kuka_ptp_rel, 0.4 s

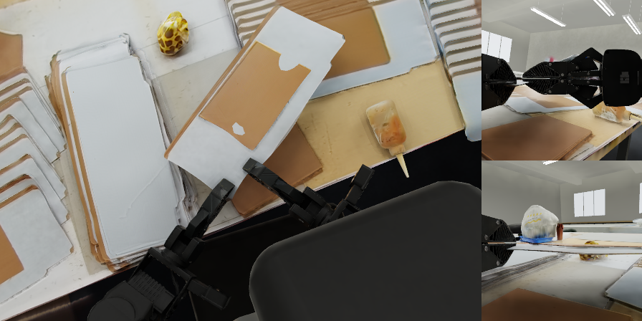R joints 40 -23 32 -118 -85 -4 13, 250 18 105, 78 60 -15, -13 -7 -99, 2. L joints 38 43 -21 -109 -75 -16 33, 225 75 105, 65 -76 -4, -14 -7 -99, 2. Camera 153 66 871, 15 -4 -99, -26 -97 0

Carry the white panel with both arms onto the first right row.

R: PTP_REL {A1 1.67, A2 3.68, A3 -2.56, A4 -0.89, A5 -0.94, A6 -5.29, A7 -1.05}
R: GRIP(0.0)
L: PTP_REL {A1 -16.26, A2 -0.96, A3 -4.84, A4 5.69, A5 3.37, A6 -11.59, A7 -7.52}
L: GRIP(0.0)
